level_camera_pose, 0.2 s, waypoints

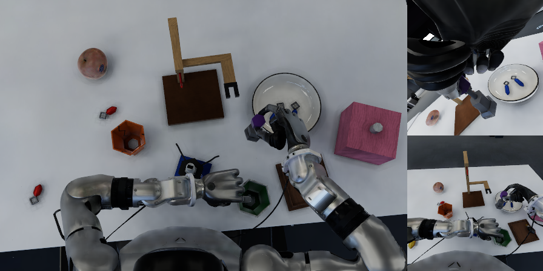R 119 761 231, -69 68 25, -30 4 -95, 25, tips -12 -78 136, -11 -115 134, 0 -77 86, 15 -79 83, 27 -83 74. L 75 871 77, 34 92 -20, 93 -31 17, 28, tips -1 75 133, -3 117 132, 6 81 79, 21 84 75, 35 84 71. Camera 956, 0 97 26, 100 0 0
R530690308431568525470504405025t500500500i500500500m500500500r500500500l500500500 L519718269534592480593469517028t500500500i500500500m500500500r500500500l500500500

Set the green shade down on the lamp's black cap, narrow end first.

R530690308431568525470504405012t500501500i500501500 L519718270534592480593469518025i500501500
